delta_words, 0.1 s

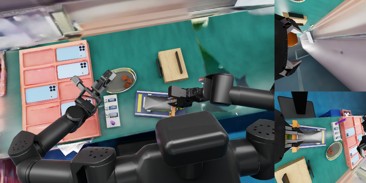R 173 1059 232, -50 86 4, 8 0 100, 17. L -108 928 342, 64 -24 73, -7 -96 -26, 96. Camera 1175, 0 97 26, 100 0 0

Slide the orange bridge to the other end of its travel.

R right 9 down 4 near 3 tipright 1 close 1 L right 0 open 1
